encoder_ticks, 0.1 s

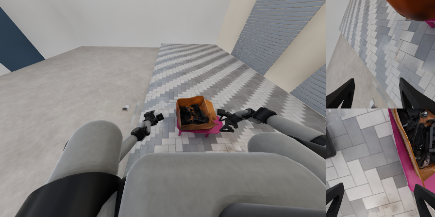R joints 23 84 18 -120 16 22 -61, 426 -353 419, 13 35 -93, 93 -36 0, 89. L joints 11 40 -24 -114 -34 11 -3, 535 119 408, 87 -34 -35, -47 -41 -78, 55. Torso joints 240. Base. Camera 64 59 964, 69 -1 -72, 0 -100 0
2313,2999,2257,677,2230,2297,1348,89,2173,2504,1772,750,1666,2171,2015,55,240,0,0,2048

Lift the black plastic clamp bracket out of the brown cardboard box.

2313,2999,2257,677,2230,2297,1349,89,2173,2504,1772,750,1666,2171,2014,57,240,10,1,2050
